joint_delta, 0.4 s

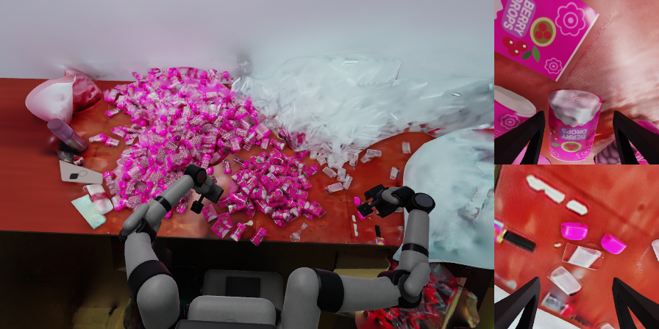R joints -22 71 -9 -71 -27 -53 -76, 405 -522 122, 0 0 -100, 87 50 0, 64. L joints -44 30 -52 -79 -107 -70 -19, 464 145 20, 9 -3 -100, 45 89 1, 59. Camera 68 -37 1138, 44 2 -90, 4 -100 -1

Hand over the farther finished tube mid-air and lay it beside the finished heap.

R500500500500500500500501 L503499499502498502500472
